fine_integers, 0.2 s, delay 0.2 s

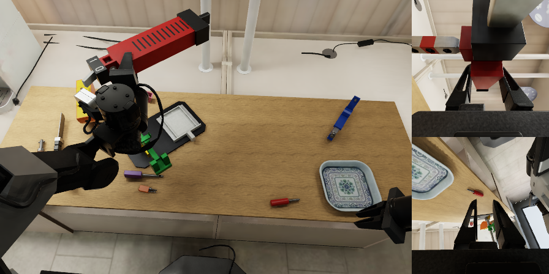R 232 -335 164, 6 48 -88, -84 49 21, 21. L 458 182 371, 98 17 1, -1 0 100, 38. Camera 40 -6 774, 53 4 -85, 7 -100 0
23198,-33537,16421,-13314,24574,5856,2135,45843,18184,37079,11186,13304,13427,3756

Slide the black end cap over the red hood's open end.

23186,-33535,16391,-13320,24573,5854,2229,45828,18023,36246,11213,13288,13327,2698
